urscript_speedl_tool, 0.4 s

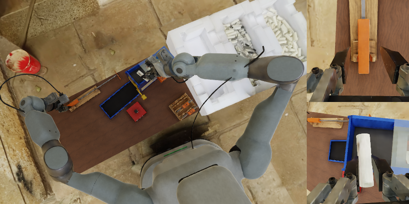R -48 1046 237, -59 81 2, 58 40 71, 19. L -517 1238 101, 17 98 11, 56 0 -83, 43. Camera 1493, 0 100 9, 100 0 0

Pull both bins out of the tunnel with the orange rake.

speedl(in_tool([0.014, 0.007, 0.049, -0.05, 0.08, 0.20]), a=5) # right
rq_move(255) # right
speedl(in_tool([0.000, 0.000, 0.000, 0.00, 0.00, 0.00]), a=5) # left
rq_move(146) # left
